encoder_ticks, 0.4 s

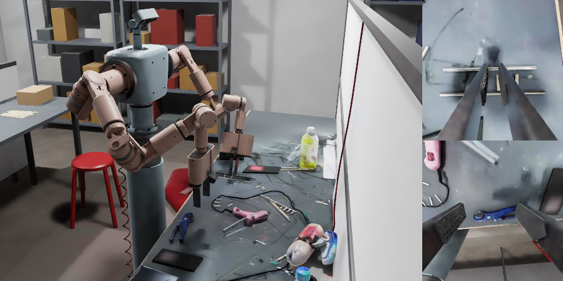R joints -39 57 57 -95 56 120 37, 432 -362 125, 0 0 -100, -1 -100 -1, 81. L joints -119 -87 147 -97 -39 88 28, 410 82 31, 0 -42 -91, -100 3 -1, 15. Camera 950 -1675 861, -32 88 -34, 94 34 0
1605,2697,2692,964,2688,3417,2468,81,692,1054,3717,940,1608,3049,2361,15

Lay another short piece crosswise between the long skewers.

1605,2697,2692,964,2688,3417,2468,82,512,921,3677,1343,1506,2974,2761,13
